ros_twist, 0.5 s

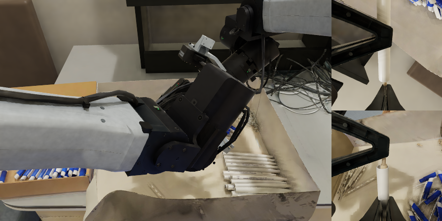R 371 -73 124, -29 80 -52, 95 16 -27, 8. L 365 -33 162, 94 10 -31, -28 75 -60, 1. Camera -34 -11 492, 74 -3 -67, -7 -100 -3

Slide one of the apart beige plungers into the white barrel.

right_twist: {linear: {x: 0.000, y: 0.000, z: 0.000}, angular: {x: 0.00, y: 0.00, z: 0.00}}
right_gripper: {position: 0.000}
left_twist: {linear: {x: -0.021, y: -0.002, z: 0.011}, angular: {x: -0.02, y: -0.01, z: 0.00}}
left_gripper: {position: 0.024}
